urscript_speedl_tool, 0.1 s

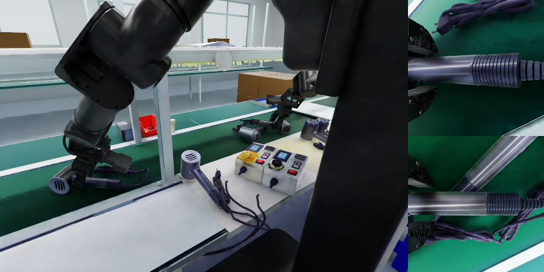R 416 424 1144, -21 84 49, 4 -49 87, 50. L -432 439 596, -45 84 30, -5 31 -95, 49. Camera 459, 0 40 92, 100 0 0

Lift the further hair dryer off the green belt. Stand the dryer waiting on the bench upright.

speedl(in_tool([0.000, 0.000, 0.000, 0.00, 0.00, 0.00]), a=5) # right
rq_move(241) # right
speedl(in_tool([-0.001, -0.004, 0.002, 0.00, 0.00, 0.00]), a=5) # left
rq_move(242) # left
